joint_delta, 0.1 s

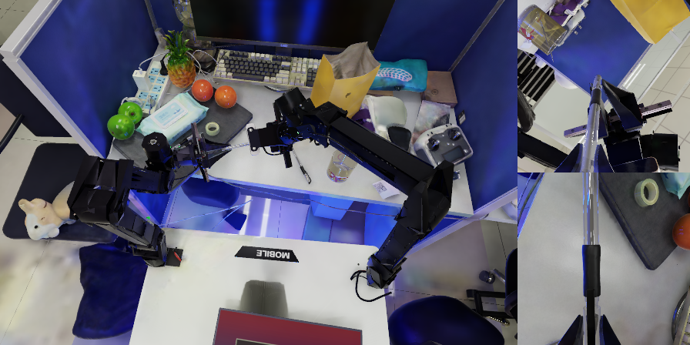R joints 45 97 85 -42 -6 -68, 310 21 185, 32 47 -82, 83 29 48, 10. L joints -2 84 18 65 69 -129, 275 136 177, 34 -94 0, 62 22 76, 8. Camera -176 14 894, 47 3 -88, 9 -100 1

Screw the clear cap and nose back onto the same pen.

R515503503513478504490 L500500500500503500492
